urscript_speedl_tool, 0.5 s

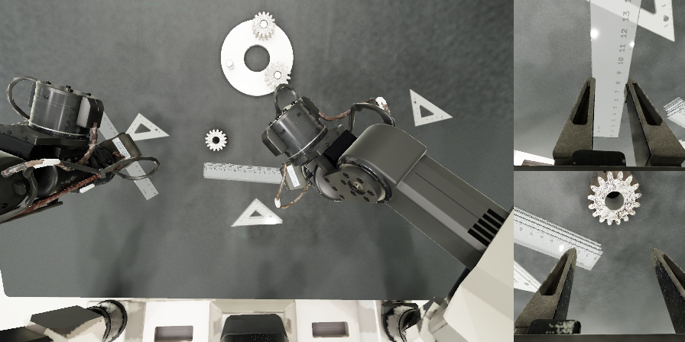R 94 502 -61, -1 100 -2, 92 2 39, 66. L -244 489 -55, -1 100 0, 86 1 51, 27. Camera 563, -1 99 -16, 100 1 0

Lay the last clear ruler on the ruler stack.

speedl(in_tool([0.005, 0.212, -0.006, -0.01, 0.03, 2.14]), a=5) # right
rq_move(85) # right
speedl(in_tool([-0.037, 0.046, -0.003, 0.02, 0.04, 1.77]), a=5) # left
rq_move(218) # left
